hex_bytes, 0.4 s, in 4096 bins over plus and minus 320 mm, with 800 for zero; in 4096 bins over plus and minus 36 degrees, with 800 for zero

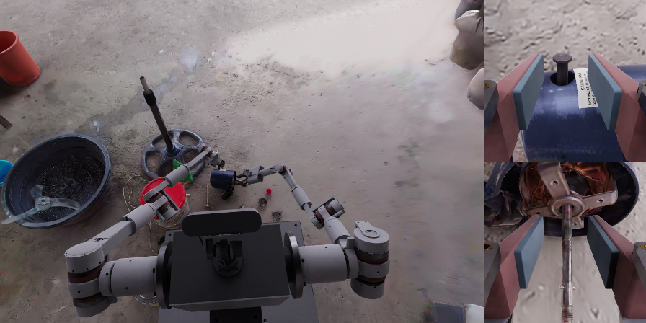R -56 1431 732, -67 72 16, 17 -6 98, 35. L -171 1395 810, 14 96 25, 98 -9 -19, 34. Camera 1502, -2 86 51, 100 2 0

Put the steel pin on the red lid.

80A8037DA8008008008978267F47637FE8078018A0
